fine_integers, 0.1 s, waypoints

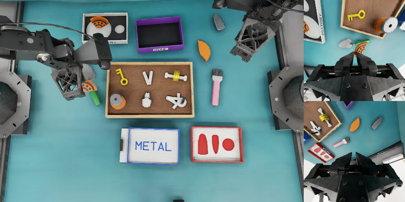R 124 -248 152, 0 0 -100, 82 -57 0, 12. L 61 203 86, 1 -1 -100, -97 -25 0, 4. Camera -128 -3 673, 20 0 -98, -2 -100 0
12399,-24781,15243,-27812,-14521,15,1226,6051,20327,8638,24785,-19244,187,439

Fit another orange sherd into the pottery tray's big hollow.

12429,-24761,15253,-27888,-14459,34,1095,8195,20235,8534,27181,-15836,94,0
